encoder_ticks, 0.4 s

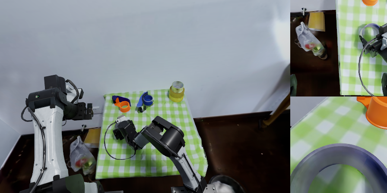R joints 47 125 59 35 16 8, 391 140 29, 76 43 -49, 50 -87 1, 83. L joints 14 79 100 -84 5 12, 282 273 316, 45 1 -89, 1 -100 -1, 97. Camera -121 -11 829, 69 -1 -72, -6 -100 -4
2588,3467,2720,2449,2227,2144,83,2205,2950,3185,1089,2109,2184,97

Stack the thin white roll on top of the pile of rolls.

2543,3340,2733,2323,2217,2139,80,2205,2950,3185,1089,2109,2184,98
